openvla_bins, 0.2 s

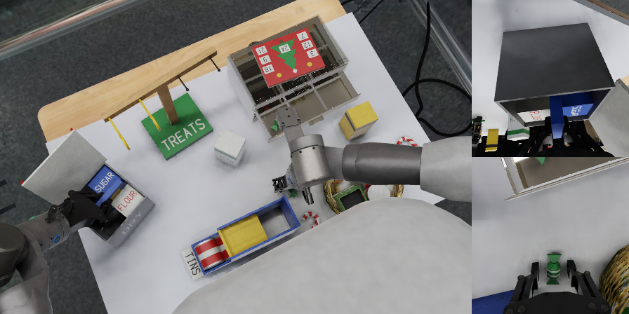R 121 62 1019, -1 22 98, 97 -22 5, 38. L -256 85 906, 32 -23 92, -78 -61 12, 12. Camera 1012, 0 -27 -96

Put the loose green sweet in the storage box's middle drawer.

128 128 128 128 128 128 134 128 129 132 127 129 127 0
